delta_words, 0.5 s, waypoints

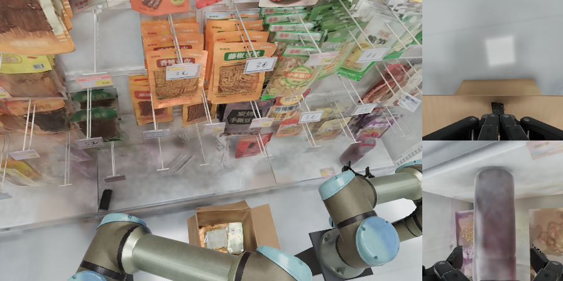R 840 1276 622, 32 18 93, -94 0 33, 87. L 209 1291 97, -1 96 27, -100 0 -4, 1. Camera 1561, 8 87 49, 100 -9 0

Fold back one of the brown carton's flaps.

R tipaway 0 open 1 L left 1 down 59 away 32 tipaway 6 close 1
